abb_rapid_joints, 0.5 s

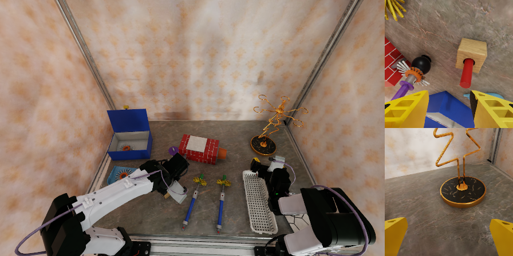R joints 2 90 14 61 9 10, 368 -316 109, 96 -12 -25, -16 -98 -13, 93. L joints -40 80 60 -55 -19 87, 241 149 135, 40 7 -91, -73 63 -27, 46. Camera -86 24 823, 69 3 -72, 4 -100 -1
T_ROB_R: MoveAbsJ [2.1,89.6,14.0,61.2,9.1,10.5], vmax, fine, tool0;
T_ROB_R: g_MoveTo 93.0;
T_ROB_L: MoveAbsJ [-40.2,79.7,59.5,-55.1,-19.1,87.0], vmax, fine, tool0;
T_ROB_L: g_MoveTo 46.3;

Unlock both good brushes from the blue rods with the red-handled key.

T_ROB_L: MoveAbsJ [-40.5,82.3,59.5,-57.9,-21.7,88.1], vmax, fine, tool0;
T_ROB_L: g_MoveTo 45.4;
